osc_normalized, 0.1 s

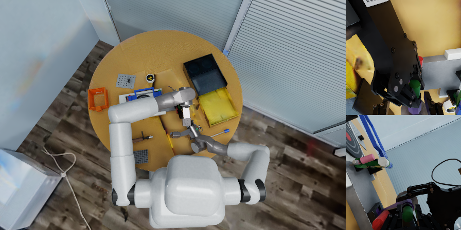R 465 2 95, 89 43 14, 6 -40 91, 24. L 491 -9 95, 27 8 -96, -9 99 5, 61. Camera 38 52 1227, 31 -1 -95, -2 -100 0

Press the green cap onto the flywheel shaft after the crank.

[0.000, 0.000, 0.000, -0.003, -0.003, 0.001, 1.00, 0.006, 0.000, 0.003, 0.000, 0.000, 0.000, -0.77]
